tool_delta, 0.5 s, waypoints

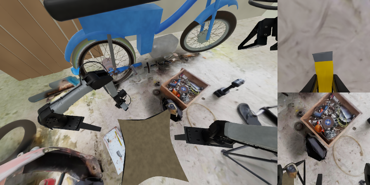R 403 186 276, 6 88 48, 99 0 -12, 98. L -210 846 304, 14 98 -11, -58 -1 -81, 19. Camera 937, -4 87 49, 100 5 0

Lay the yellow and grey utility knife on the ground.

R500500500 L489459538501500490496
